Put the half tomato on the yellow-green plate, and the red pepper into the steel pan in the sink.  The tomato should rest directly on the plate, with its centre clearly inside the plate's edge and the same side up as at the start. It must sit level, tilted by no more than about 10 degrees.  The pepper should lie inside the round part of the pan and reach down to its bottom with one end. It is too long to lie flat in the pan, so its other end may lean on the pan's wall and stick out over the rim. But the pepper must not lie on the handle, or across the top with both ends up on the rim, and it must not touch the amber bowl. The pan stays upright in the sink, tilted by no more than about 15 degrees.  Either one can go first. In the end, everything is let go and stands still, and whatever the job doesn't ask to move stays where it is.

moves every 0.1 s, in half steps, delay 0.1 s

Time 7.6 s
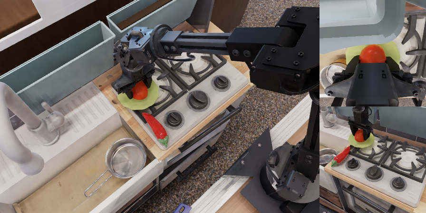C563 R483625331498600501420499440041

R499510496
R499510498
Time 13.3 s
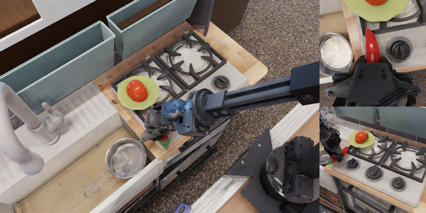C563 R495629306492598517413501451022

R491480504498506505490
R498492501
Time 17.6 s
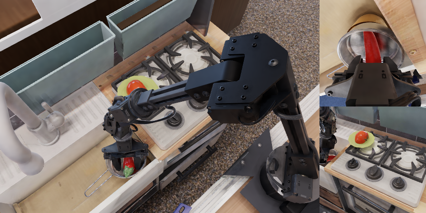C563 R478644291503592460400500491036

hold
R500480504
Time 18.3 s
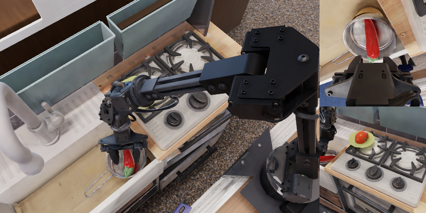C563 R478632293504591458400500491040

R498446516505500502510
R498480507
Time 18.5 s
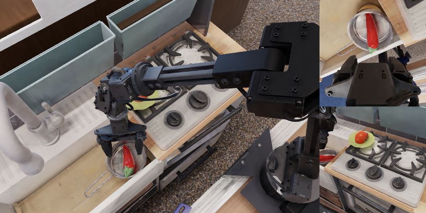C563 R478625295503591459400500491054

R501496504
R501498504
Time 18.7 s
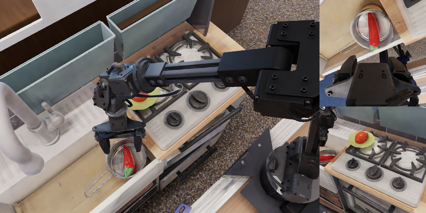C563 R478623295502591459400499491054

R503498503
R503498503
hold
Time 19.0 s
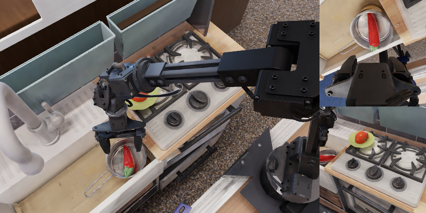C563 R478623295503592460400499491054

hold
hold
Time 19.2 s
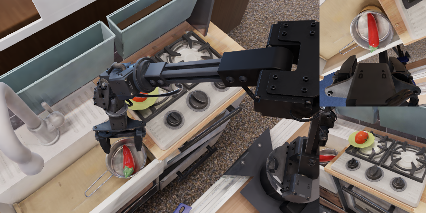C563 R478623295503592460400499491054

hold
hold
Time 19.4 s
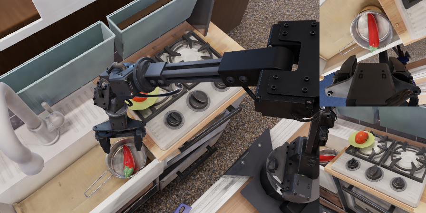C563 R478623295503592460400499491054

hold
hold
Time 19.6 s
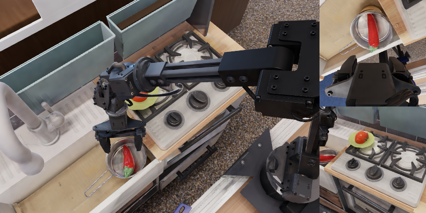C563 R478623295503592460400499491054

hold
hold
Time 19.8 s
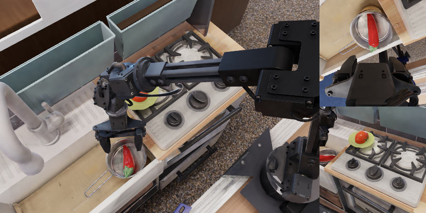C563 R478623295503592460400499491054

hold
hold
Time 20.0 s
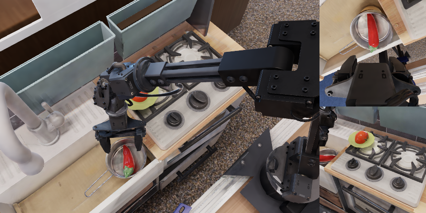C563 R478623295503592460400499491054

hold
hold
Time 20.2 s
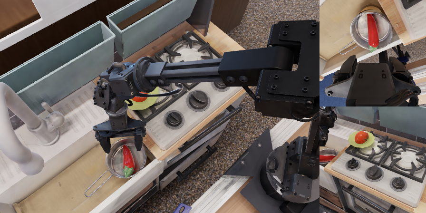C563 R478623295503592460400499491054

hold
hold
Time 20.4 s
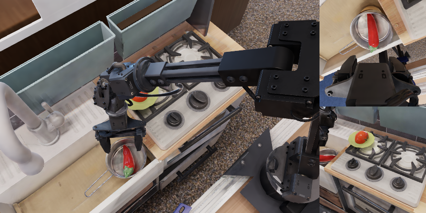C563 R478623295503592460400499491054

done
